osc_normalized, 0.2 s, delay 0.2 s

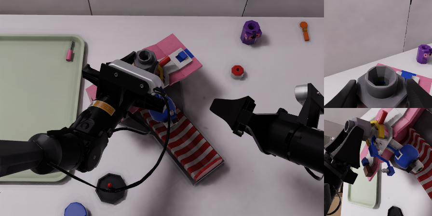R 263 -114 216, 54 69 -49, 4 -60 -80, 98. L 387 46 186, 88 -42 -23, -43 -90 -1, 42. Camera -28 -8 864, 43 2 -90, 2 -100 -1

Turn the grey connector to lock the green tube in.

[0.000, 0.000, 0.000, 0.000, 0.000, 0.000, -0.98, 0.003, 0.007, -0.006, 0.010, 0.001, -0.146, 0.37]
